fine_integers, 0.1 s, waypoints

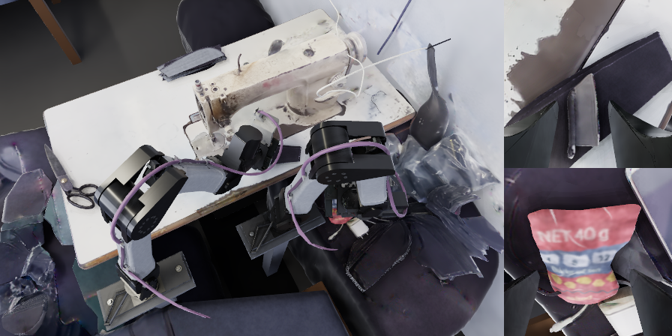R -18 -395 -68, 50 -22 -84, -40 -92 1, 86. L 203 -238 36, 44 -73 -52, -85 -52 0, 47. Camera -203 -9 857, 40 -19 -90, -44 -90 -1
-1849,-39499,-6824,28398,-5844,8473,8586,20264,-23833,3598,20808,-11724,11689,4687

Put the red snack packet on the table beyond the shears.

-1811,-39585,-6839,28430,-5698,8449,8684,20234,-23791,3637,20794,-11691,11680,4710
